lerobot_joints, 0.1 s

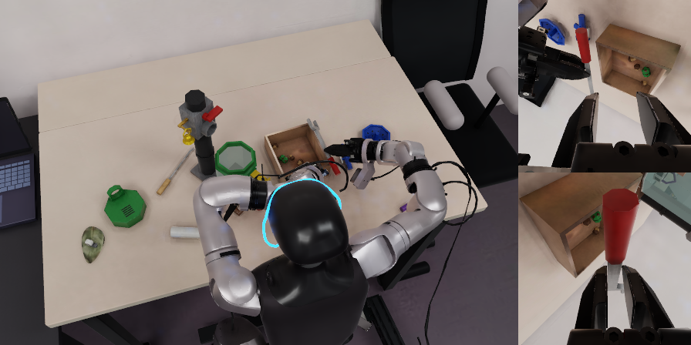R joints -45 -74 31 28 -75 -52 -32, 340 -206 113, 55 69 -47, -19 65 73, 12. L joints -109 21 -84 -18 22 34 -67, 270 -123 157, 58 -39 -72, 0 88 -48, 36. Camera -237 159 1067, 50 -15 -85, -29 -96 0
{"right_j1.pos": -45.3, "right_j2.pos": -74.2, "right_j3.pos": 31.1, "right_j4.pos": 27.6, "right_j5.pos": -75.5, "right_j6.pos": -52.4, "right_j7.pos": -32.3, "right_grip.pos": 14, "left_j1.pos": -109.3, "left_j2.pos": 20.9, "left_j3.pos": -83.8, "left_j4.pos": -17.7, "left_j5.pos": 21.7, "left_j6.pos": 33.8, "left_j7.pos": -66.5, "left_grip.pos": 42}

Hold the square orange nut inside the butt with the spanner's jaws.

{"right_j1.pos": -46.4, "right_j2.pos": -68.4, "right_j3.pos": 29.7, "right_j4.pos": 24.2, "right_j5.pos": -73.2, "right_j6.pos": -49.8, "right_j7.pos": -34.3, "right_grip.pos": 0, "left_j1.pos": -109.3, "left_j2.pos": 21.0, "left_j3.pos": -83.8, "left_j4.pos": -17.7, "left_j5.pos": 21.7, "left_j6.pos": 33.8, "left_j7.pos": -66.5, "left_grip.pos": 43}
